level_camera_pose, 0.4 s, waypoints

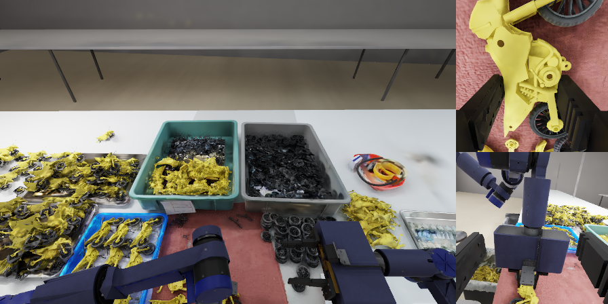R 121 419 189, -100 0 1, 1 -9 100, 58. L -33 629 196, 1 100 0, -5 0 -100, 33. Base. Camera 653, 0 63 78, 100 0 0
R530605297400500501501491600058 L492657299501600500495500400033 B500500500

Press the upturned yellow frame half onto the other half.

L492658299500600499496499400022 B500500502
